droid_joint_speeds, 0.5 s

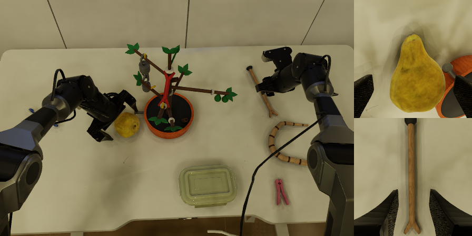R joints -1 140 -122 8 56 -25, 570 -296 59, 36 12 -92, 30 -95 0, 39. L joints -14 124 -92 -22 50 -48, 449 139 48, 14 -34 -93, 69 -64 34, 99. Camera -2 0 855, 50 -2 -86, 1 -100 3

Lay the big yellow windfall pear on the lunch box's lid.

[0.00, 0.00, 0.00, 0.00, -0.01, 0.00, 0.60, 0.01, 0.02, -0.02, 0.00, 0.03, -0.03, 0.38]
